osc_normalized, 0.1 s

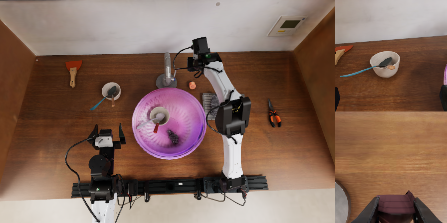R 584 -144 130, 54 1 -84, 1 -100 -1, 29. L 247 258 180, 99 6 -12, 5 -99 -9, 94. Camera 28 25 915, 36 -2 -93, -3 -100 1

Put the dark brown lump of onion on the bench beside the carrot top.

[0.000, 0.003, -0.067, 0.001, 0.011, 0.037, 0.42, 0.000, 0.000, 0.000, 0.000, 0.000, 0.000, -1.00]
